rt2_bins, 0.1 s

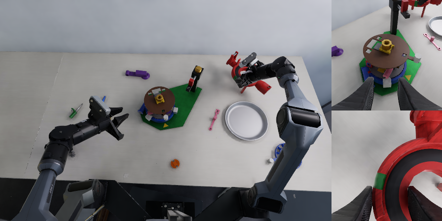R 525 -304 101, 36 34 -87, 69 -72 0, 40. L 261 196 231, 63 -59 -51, -69 -72 -2, 27. Camera -17 24 871, 42 2 -91, 5 -100 0

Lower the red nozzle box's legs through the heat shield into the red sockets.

0 127 128 133 128 128 128 182 128 128 128 128 128 128 186
